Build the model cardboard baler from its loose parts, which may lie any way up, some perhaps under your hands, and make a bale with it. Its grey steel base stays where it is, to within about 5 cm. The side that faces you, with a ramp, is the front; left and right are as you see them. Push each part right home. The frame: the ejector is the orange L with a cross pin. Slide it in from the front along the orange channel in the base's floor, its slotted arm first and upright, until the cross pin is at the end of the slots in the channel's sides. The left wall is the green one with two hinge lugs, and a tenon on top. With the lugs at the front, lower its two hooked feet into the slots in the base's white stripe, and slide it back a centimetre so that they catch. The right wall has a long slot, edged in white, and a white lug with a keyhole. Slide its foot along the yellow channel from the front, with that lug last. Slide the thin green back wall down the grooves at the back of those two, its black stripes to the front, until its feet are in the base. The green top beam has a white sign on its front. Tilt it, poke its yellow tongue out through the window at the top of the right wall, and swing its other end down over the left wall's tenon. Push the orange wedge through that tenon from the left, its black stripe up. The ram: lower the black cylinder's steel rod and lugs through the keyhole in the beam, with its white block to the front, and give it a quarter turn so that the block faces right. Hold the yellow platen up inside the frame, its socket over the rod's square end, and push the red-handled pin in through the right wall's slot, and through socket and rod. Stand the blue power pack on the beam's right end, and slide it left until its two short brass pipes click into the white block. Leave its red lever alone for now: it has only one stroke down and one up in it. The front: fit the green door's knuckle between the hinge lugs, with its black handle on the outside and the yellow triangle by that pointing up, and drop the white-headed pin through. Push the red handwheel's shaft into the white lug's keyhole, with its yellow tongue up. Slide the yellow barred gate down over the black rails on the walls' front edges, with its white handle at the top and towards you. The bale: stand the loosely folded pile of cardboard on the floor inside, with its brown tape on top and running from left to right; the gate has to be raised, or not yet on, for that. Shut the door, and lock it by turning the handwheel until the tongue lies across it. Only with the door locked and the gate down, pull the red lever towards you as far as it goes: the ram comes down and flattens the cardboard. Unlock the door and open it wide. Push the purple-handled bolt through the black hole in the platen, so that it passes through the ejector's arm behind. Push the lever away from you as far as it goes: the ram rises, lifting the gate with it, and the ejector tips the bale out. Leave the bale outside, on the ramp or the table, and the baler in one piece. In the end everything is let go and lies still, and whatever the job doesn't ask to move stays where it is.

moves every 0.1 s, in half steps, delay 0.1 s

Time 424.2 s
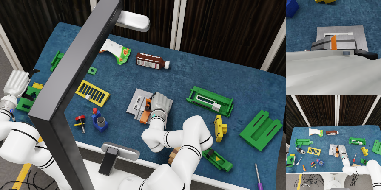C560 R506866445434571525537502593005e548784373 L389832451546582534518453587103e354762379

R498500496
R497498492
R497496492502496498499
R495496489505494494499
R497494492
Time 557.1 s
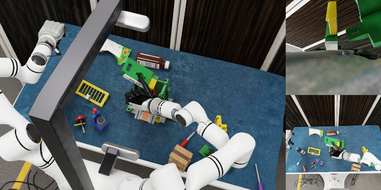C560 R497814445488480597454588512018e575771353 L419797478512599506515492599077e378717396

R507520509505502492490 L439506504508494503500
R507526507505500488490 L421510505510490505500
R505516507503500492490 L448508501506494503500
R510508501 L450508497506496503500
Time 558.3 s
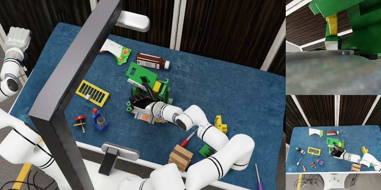C560 R500820445487479597460591514018e575772352 L385802476506596526510473596077e364725385

R504498502 L466520453511504495500
R504498502 L452532437511502495500
R504496502 L468522459506500497500
R504496502 L477518462505500494500
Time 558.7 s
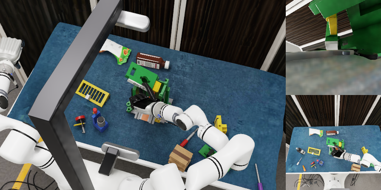C560 R501820445487479597460591514018e575772352 L378805467509594533511466593077e358730379

R502498502 L488514461507502491500
R502498502 L482520454503500492500
R502498502 L485516463503498492500
L489510471505500494500
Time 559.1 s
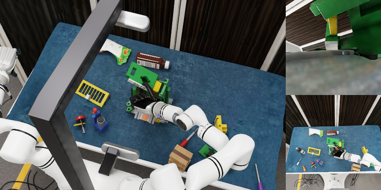C560 R501820445487479597461591515018e575772352 L376807460515592536510462592077e355733374

L492510481
R502498502 L493508485500500496500
R502498502 L499506486501500492500
L498506482503500492500
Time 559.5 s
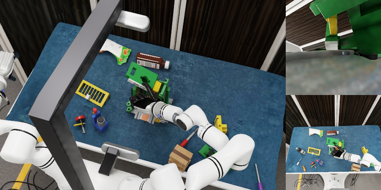C560 R501820445487479597460591515018e575772352 L375809456518591538510460591077e354735371

L498506482503500494500
L497506484503500494500
L497506486501502494500
L497506490
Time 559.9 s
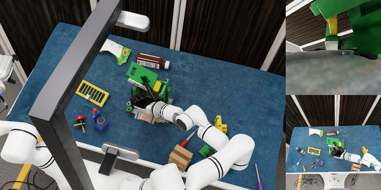C560 R501820445487479597460591515018e575772352 L375809453523589540509458590077e353737369

L496504496
hold
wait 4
R504502500502500504490
R508504501503502506490
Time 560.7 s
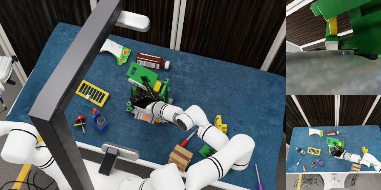C560 R501820445487478597460590515018e575772352 L375809453524589539509458590078e353737368

R514508499503504508490
R510506497505502509490
R510506499501502508490
R506506497
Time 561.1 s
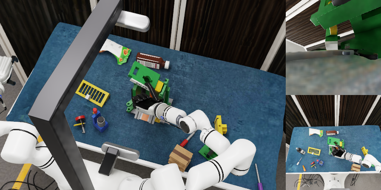C560 R503820445489474596457588519018e576775349 L375810453524589539509458590078e353737368

R506506497
R506504497
R506504499
R506504499
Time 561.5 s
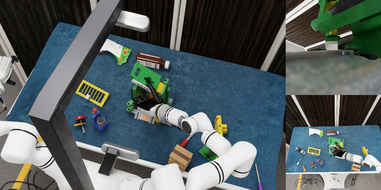C560 R505821444489474596456588519018e577776347 L375810453524589539509458590078e353737368

R506504499
R508504499
R508504499
R508504497
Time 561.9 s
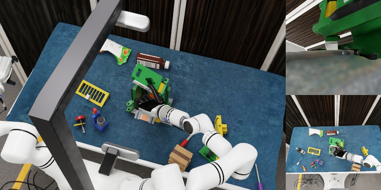C560 R506822444489474596456588519018e577777346 L375810453524589539509458590078e353737368

R506504497
R506504499
R506502499
R508504499
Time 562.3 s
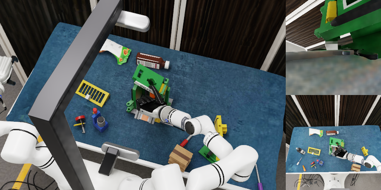C560 R507823443489474596456588519018e577777345 L375810453524589539509458590078e353737368

R504502498
hold
hold
hold
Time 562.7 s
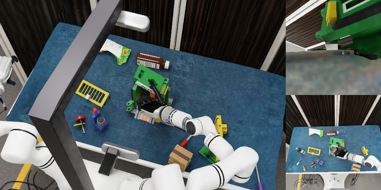C560 R508823443489474596456588519018e577777344 L375810452524589539509458590078e353737368

R498502500499500494490
R496504502495500489490
R494506499497498486490
R494504499499498488490
R494504499499496490490
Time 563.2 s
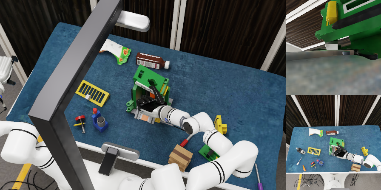C560 R508824444489477597460590517018e577773347 L375810452524589539509458590078e353737368

R496504500497498490490
R498504500497498492490
R496504500499498490490
R500506500497500492490
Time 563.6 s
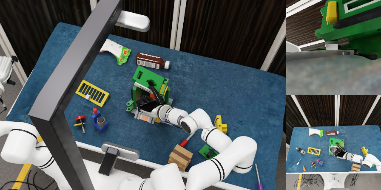C560 R507824444487480597465593515018e577771350 L375810452524589539509458590078e353737368

R498506500497498490490
R500504500497500490490
R498506500497498490490
R498504500497498490490
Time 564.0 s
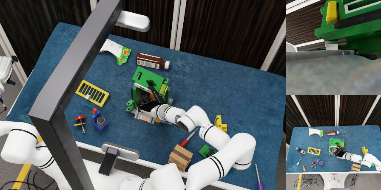C560 R507825444486483597471595513018e576769352 L375810452524589539509458590078e353737368

R500504500497500492490
R500504500499500492490
R500504500497500492490
R498504500499498494490
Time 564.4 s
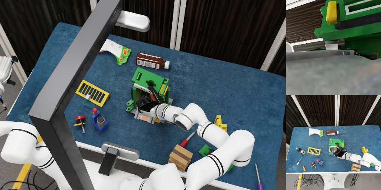C560 R507826444485485598476596511018e575768354 L375810452524589539509458590078e353737368

hold
hold
hold
R500502500498500496490
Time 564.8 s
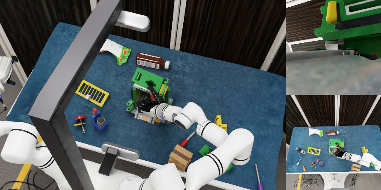C560 R507826444485486598477597511018e575767355 L375810452524589539509458590078e353737368

R500504500497500492490
R500506500495500489490
R500506500495500489490
R500506500497500490490
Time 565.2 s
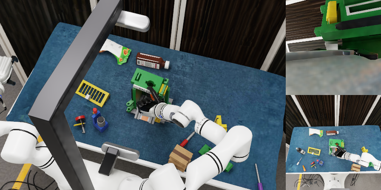C560 R506827444484489598482598509018e574766357 L375810452524589539509458590078e353737368

R502506500497500488490
R500506500497500488490
R500506498495500489490
R500506498495500489490
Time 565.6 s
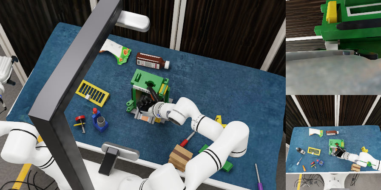C560 R506828444484492598489599506018e572764360 L375810452524589539509458590078e353737368

R502506500497500490490
R502506500497500488490
R502506500497500490490
R502506500497500492490
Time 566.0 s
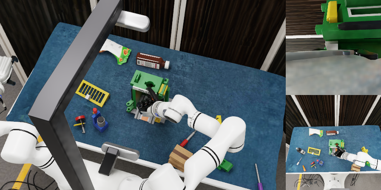C560 R506828444483495598495600504018e570762363 L375810452524589539509458590078e353737368

R504506498
R506506499
R500500500500500500490
hold
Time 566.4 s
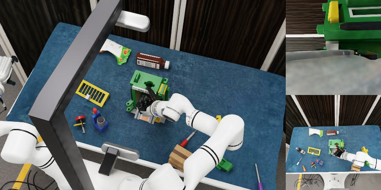C560 R505828444483496598497600504018e569761364 L375810452524589539509458590078e353737368

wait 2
R502500500500500500516 L505506494502508504460
R502500500500500500516 L509510489501516510460
R503502486500500500513 L518524476501524516475
R504502474 L525532468498530518500
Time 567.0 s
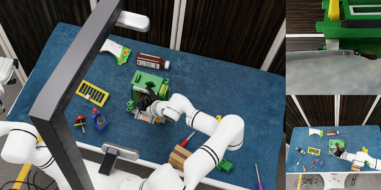C560 R506828444483496598497600504023e569761363 L376811451522590538518458589039e352738368

R508504455 L532542461496532520500
R513504443 L536546459498532522500
R512506459 L527532472499520512500
R525500464501492488518 L526530474497518510500
